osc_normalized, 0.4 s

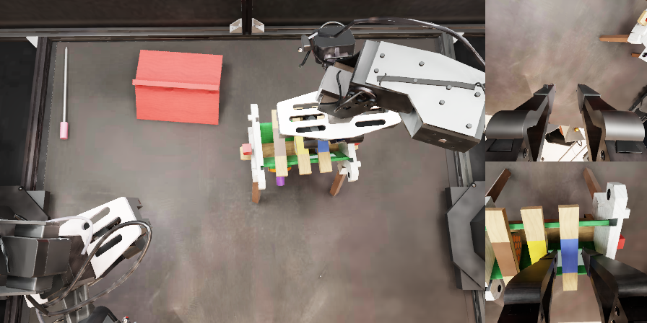R 149 -117 178, 0 -1 -100, 8 -100 1, 24. L -2 140 242, 0 -31 -95, 49 -83 27, 22. Camera 4 -1 705, 20 1 -98, -1 -100 -1

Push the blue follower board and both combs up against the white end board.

[-0.001, -0.002, 0.128, -0.001, 0.007, 0.003, 0.20, 0.000, 0.000, 0.000, 0.000, 0.000, 0.000, 0.19]
